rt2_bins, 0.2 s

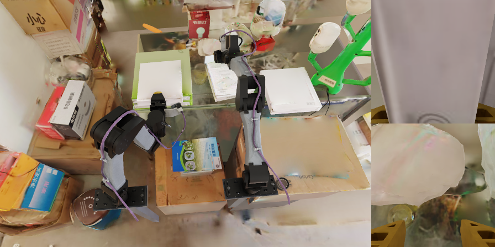R 696 -252 40, 78 8 -62, 10 -99 0, 43. L 395 81 121, 100 -4 -4, -4 1 -100, 33. Camera -168 -7 896, 47 -2 -88, -8 -100 -2

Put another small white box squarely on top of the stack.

0 116 127 127 127 135 128 135 128 128 129 129 127 129 51
